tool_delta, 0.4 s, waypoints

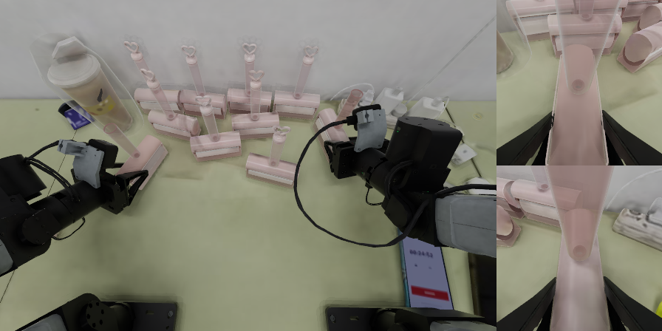R 202 403 246, -18 59 79, 98 1 22, 46. L -256 410 181, 36 57 74, 92 -6 -40, 46. Camera 451, -1 90 43, 100 1 0

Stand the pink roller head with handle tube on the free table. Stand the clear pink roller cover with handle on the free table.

R513501496500502500496 L520495493499503501497
